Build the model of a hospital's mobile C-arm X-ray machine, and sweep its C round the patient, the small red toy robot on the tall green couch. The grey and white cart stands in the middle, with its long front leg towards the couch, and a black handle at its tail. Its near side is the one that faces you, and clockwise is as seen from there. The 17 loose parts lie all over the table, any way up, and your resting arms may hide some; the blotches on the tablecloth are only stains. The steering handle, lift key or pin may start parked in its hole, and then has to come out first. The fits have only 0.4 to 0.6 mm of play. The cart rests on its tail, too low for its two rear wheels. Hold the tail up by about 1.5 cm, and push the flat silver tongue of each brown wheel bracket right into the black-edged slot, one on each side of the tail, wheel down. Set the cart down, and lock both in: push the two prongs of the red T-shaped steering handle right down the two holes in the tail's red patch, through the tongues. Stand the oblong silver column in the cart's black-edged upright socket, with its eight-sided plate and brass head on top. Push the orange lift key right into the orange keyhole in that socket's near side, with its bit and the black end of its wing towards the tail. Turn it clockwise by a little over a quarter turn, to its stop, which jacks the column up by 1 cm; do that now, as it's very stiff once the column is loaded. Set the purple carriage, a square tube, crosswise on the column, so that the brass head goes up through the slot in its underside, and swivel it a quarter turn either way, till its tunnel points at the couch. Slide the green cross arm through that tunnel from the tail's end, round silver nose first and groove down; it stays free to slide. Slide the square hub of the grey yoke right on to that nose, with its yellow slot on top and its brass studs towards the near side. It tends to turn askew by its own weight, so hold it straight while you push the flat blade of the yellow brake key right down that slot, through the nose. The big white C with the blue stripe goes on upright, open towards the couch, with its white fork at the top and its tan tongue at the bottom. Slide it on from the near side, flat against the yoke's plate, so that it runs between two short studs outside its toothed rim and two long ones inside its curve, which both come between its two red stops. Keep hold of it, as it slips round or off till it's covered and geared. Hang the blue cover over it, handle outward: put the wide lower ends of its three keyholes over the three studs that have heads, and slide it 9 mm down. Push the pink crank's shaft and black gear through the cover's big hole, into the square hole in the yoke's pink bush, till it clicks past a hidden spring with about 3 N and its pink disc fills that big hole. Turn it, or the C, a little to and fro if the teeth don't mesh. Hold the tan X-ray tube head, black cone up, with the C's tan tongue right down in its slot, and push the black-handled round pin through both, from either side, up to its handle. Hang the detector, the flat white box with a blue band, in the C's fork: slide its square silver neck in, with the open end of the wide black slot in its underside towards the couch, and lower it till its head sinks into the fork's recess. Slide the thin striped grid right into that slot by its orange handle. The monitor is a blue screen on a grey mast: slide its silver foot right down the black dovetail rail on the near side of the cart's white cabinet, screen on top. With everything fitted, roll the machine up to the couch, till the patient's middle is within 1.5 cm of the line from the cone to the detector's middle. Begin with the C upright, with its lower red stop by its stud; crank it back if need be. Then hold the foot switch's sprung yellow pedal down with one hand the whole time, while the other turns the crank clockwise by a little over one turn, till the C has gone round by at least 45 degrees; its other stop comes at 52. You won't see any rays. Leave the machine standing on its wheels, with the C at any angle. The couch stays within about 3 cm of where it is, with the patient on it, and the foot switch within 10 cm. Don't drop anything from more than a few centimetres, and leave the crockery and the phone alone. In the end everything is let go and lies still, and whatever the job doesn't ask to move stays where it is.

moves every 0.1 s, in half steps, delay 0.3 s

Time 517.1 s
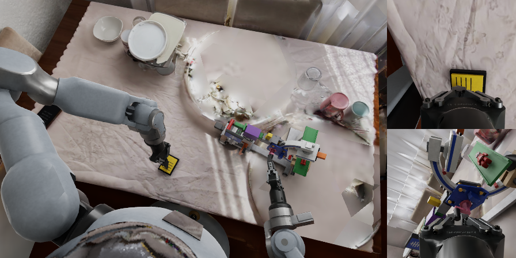C570 R566722307501526596544587476013e596659161 L470749300514592463551525583000e385624328

R506504495e494500492
R505504496
R504506494
R508508492
R505506496
